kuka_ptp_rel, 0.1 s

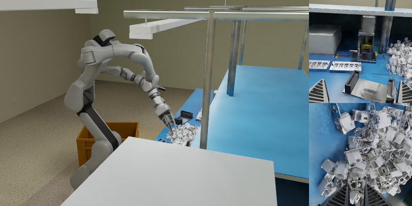R joints 53 20 -141 -87 126 -61 -51, 528 -65 66, 64 -37 -68, 76 19 62, 24. L joints 127 -15 -6 -163 2 16 -17, 337 260 199, 93 0 -36, 1 -100 2, 119. Camera 993 -1658 848, -33 88 -34, 94 35 0

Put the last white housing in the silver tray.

R: PTP_REL {A1 0.67, A2 -0.18, A3 0.27, A4 -0.14, A5 -0.27, A6 -0.29, A7 0.65}
R: GRIP(15.7)
